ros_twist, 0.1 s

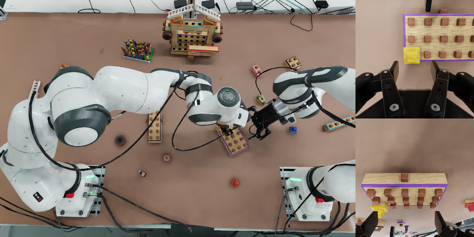R 224 -240 83, -32 63 -71, -90 -44 2, 88. L 244 -134 89, 3 -12 -99, -90 -43 2, 55. Camera -49 58 1044, 33 1 -95, 1 -100 -1

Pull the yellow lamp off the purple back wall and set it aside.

right_twist: {linear: {x: 0.004, y: 0.002, z: 0.002}, angular: {x: 0.00, y: 0.00, z: 0.00}}
right_gripper: {position: 0.088}
left_twist: {linear: {x: 0.000, y: 0.000, z: 0.000}, angular: {x: -0.01, y: 0.02, z: 0.00}}
left_gripper: {position: 0.056}
